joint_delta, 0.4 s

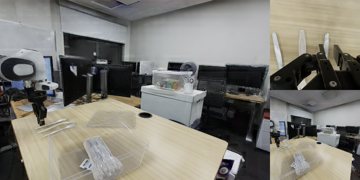R joints 12 -4 9 -161 2 158 22, 354 131 29, 1 -1 -100, 4 100 0, 23. Camera 141 -597 353, 79 57 -22, 59 -80 5

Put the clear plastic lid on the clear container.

R481491467555504430391501
